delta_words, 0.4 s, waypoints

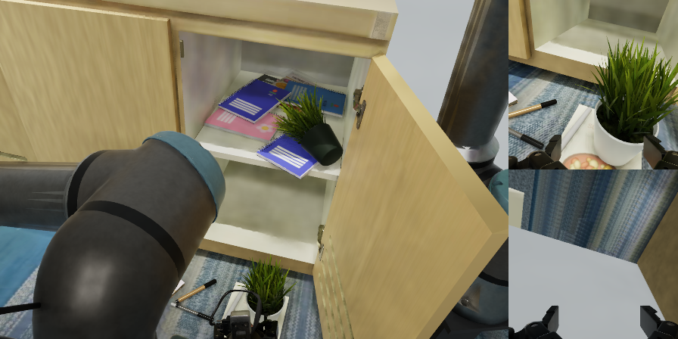R 764 136 783, -3 88 47, -100 1 -9, 88. L 37 855 462, 6 57 82, 99 -14 3, 88. Camera 1006, 4 63 78, 100 -6 0

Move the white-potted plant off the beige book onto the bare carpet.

L right 38 down 104 away 8 tipaway 8 cw 9 tipleft 8
